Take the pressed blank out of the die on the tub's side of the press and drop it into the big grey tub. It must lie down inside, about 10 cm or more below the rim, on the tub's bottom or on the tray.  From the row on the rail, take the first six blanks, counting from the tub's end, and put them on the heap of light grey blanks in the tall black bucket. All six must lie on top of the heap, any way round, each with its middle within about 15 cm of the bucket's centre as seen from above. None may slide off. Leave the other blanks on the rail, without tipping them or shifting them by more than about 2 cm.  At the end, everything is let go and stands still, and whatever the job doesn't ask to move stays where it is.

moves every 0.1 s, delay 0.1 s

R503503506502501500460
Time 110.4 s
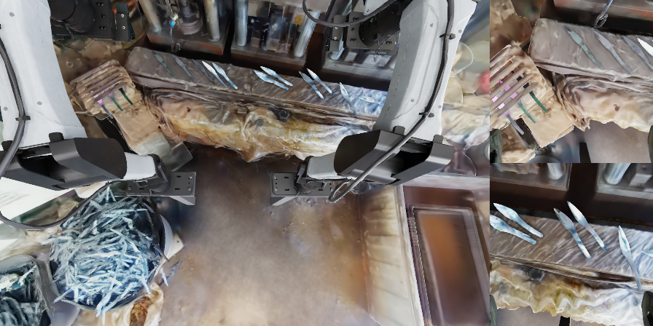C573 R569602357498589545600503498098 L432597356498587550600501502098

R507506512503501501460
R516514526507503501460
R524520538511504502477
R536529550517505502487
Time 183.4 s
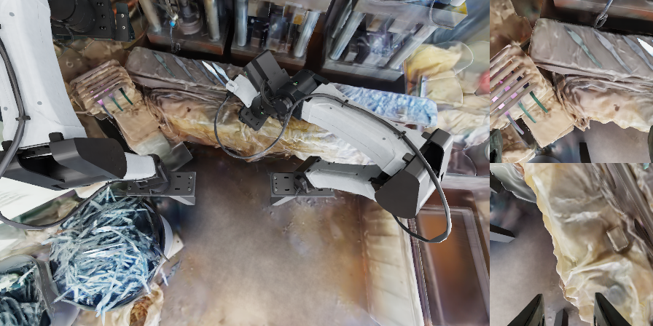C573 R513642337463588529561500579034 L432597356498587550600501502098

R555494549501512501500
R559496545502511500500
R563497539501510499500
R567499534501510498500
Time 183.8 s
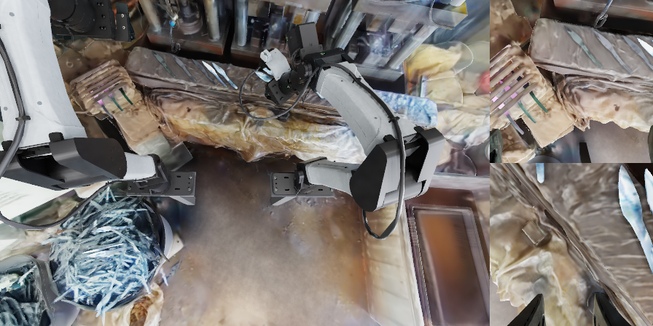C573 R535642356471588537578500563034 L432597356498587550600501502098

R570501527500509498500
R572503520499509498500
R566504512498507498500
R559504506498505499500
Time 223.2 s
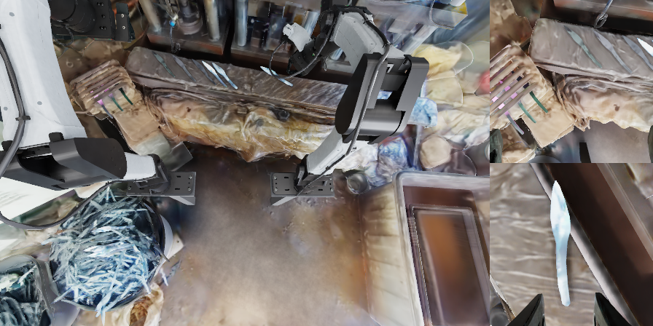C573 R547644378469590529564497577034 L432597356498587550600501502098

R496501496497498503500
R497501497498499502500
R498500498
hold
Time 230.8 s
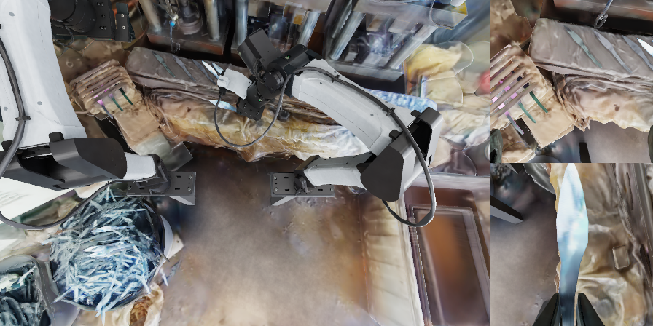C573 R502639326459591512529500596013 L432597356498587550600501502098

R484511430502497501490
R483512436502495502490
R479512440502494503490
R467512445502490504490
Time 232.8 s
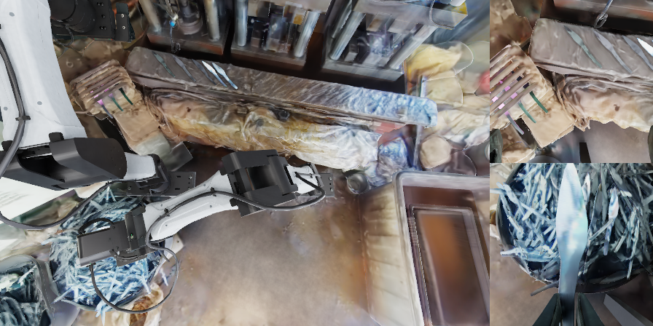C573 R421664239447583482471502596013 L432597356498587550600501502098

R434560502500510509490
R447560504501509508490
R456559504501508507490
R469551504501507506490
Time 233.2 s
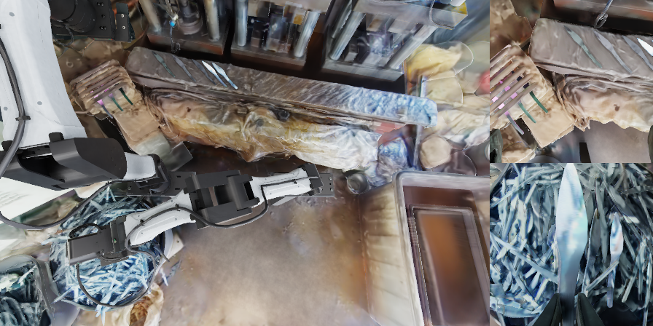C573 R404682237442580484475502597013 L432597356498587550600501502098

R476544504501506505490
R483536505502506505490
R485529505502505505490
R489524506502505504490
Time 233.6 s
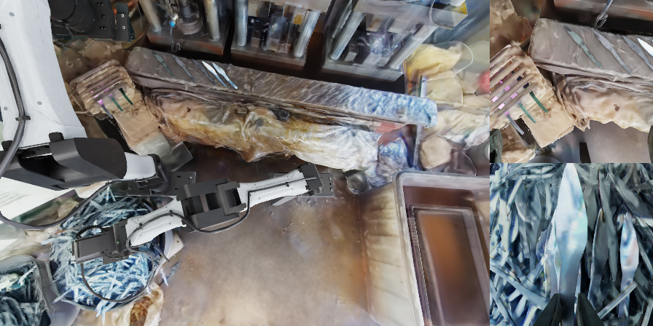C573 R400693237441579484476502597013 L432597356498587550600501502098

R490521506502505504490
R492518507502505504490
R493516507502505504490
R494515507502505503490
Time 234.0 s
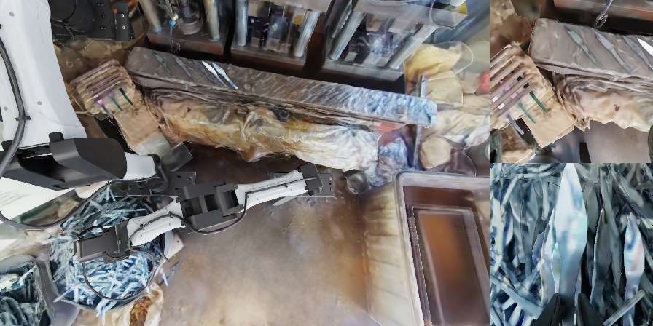C573 R399695236440579484476502597013 L432597356498587550600501502098

R495515507502505503490
R496516507502505502490
R496516507502505502490
R496515507502504502490
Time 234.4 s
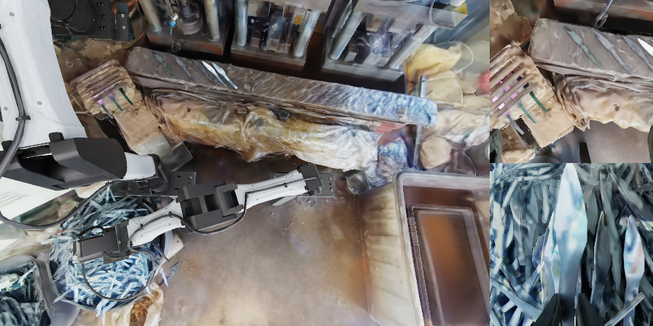C573 R398695236439578484477502597013 L432597356498587550600501502098

R497514506502504502490
R498507505501503501490
R497500503
R498497501
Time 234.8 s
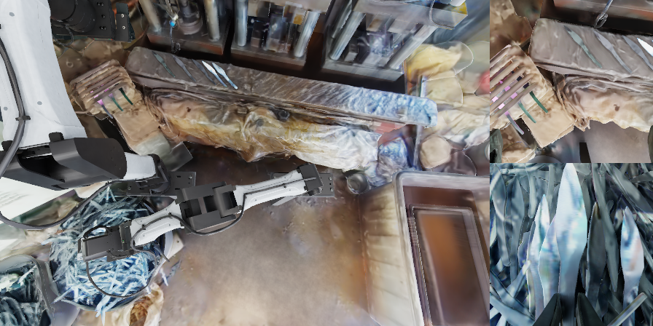C573 R398699238438578488481500598013 L432597356498587550600501502098

R499498500
hold
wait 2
R500499500500499500515
R500499500500499500515
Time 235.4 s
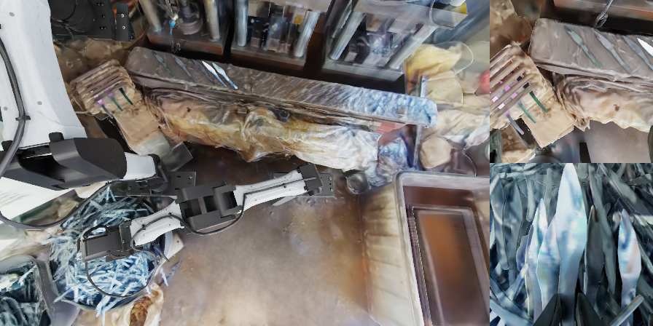C573 R398699238438577488481500598014 L432597356498587550600501502098

R500499500500499500512
hold
hold
R501500498
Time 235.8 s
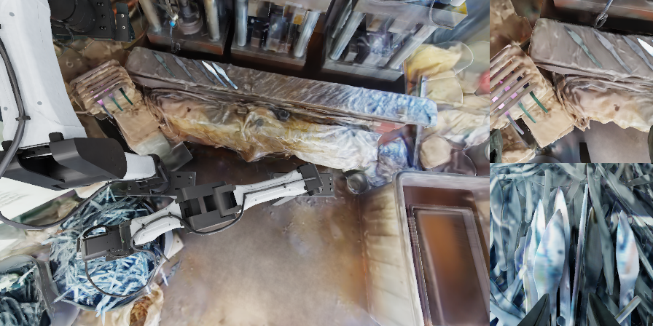C573 R398699239438577488481500598026 L432597356498587550600501502098

R502495498
R502491499
R505480499
R507468500
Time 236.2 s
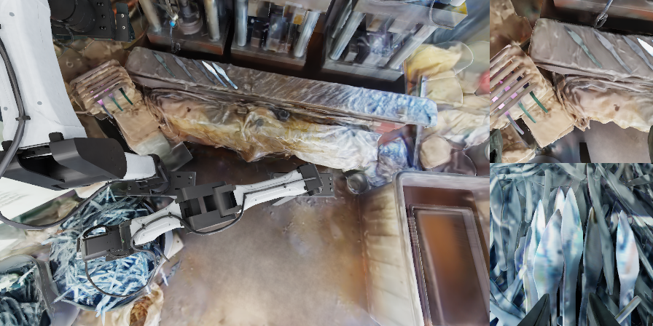C573 R398699239438577488481500598026 L432597356498587550600501502098

R514453498500498500535
R517437495500497502535
R526433492500495502518
R533437489499494502500
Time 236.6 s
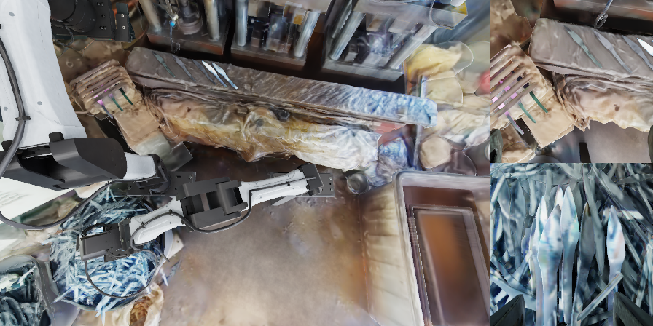C573 R403687240439578488481500598060 L432597356498587550600501502098

R544449484499492502500
R550459480499490501500
R548467482500490502500
R542469485499491503500
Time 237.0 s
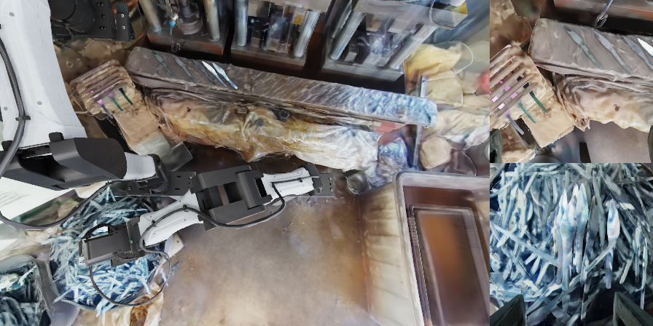C573 R418676237441579484474500597060 L432597356498587550600501502098

R530474490499493503500
R521478493499495503500
R511484494499496503500
R508489495499497502500
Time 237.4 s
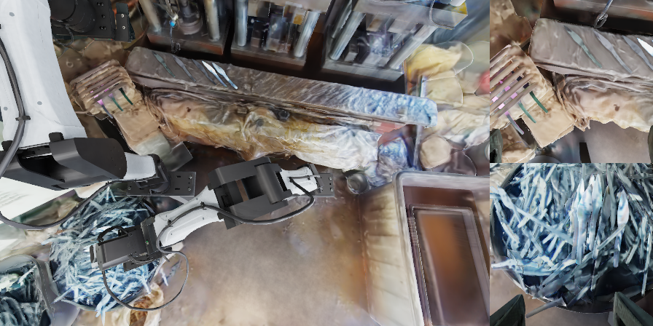C573 R426671236441578481470500595060 L432597356498587550600501502098

R506491494499497502500
R505490494
R505490495
R505490495
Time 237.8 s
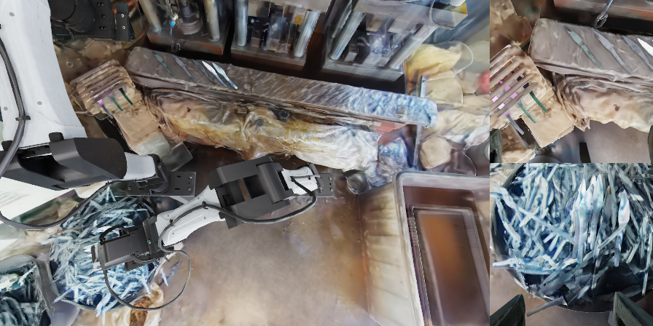C573 R426671236441578481469500595060 L432597356498587550600501502098

R504491495
R502493496
R501497498
hold
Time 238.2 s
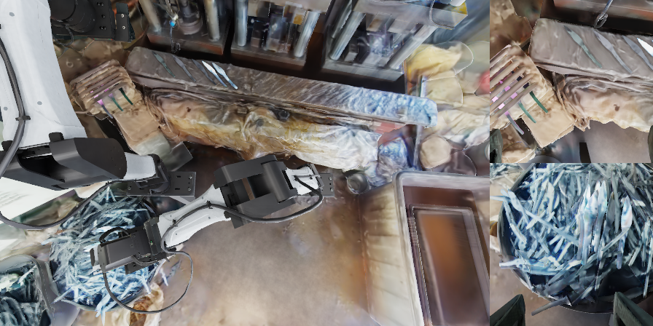C573 R427668234439577479467500594060 L432597356498587550600501502098

R501503502
R501502501
hold
hold
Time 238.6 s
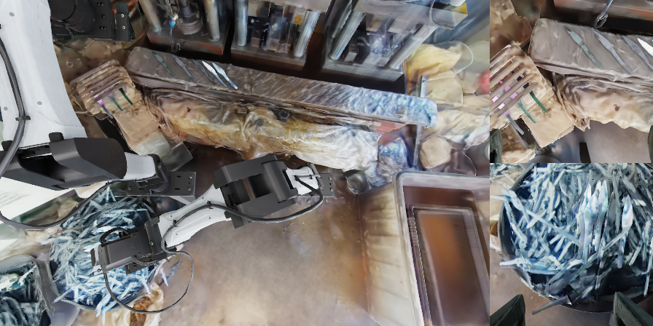C573 R427668235440577479467500594060 L432597356498587550600501502098

hold
hold
hold
hold
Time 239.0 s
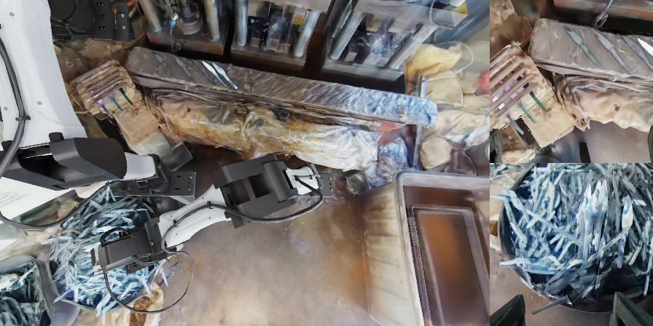C573 R427668235440577479467500594060 L432597356498587550600501502098

hold
hold
hold
hold
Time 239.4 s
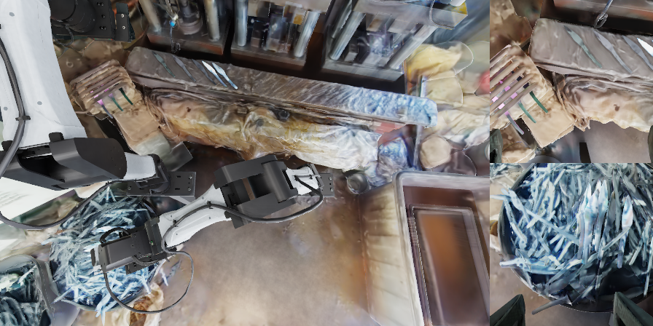C573 R427668235440577479467500594060 L432597356498587550600501502098

hold
hold
hold
hold
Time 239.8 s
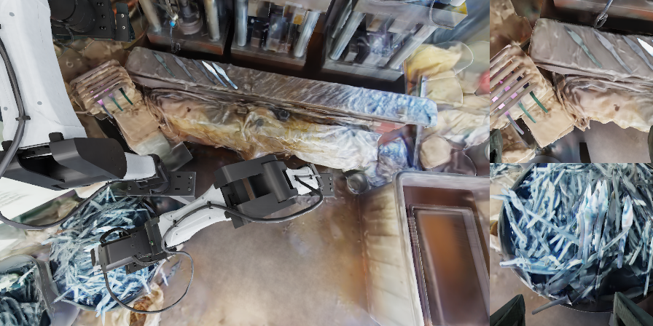C573 R427668235440577479467500594060 L432597356498587550600501502098

done
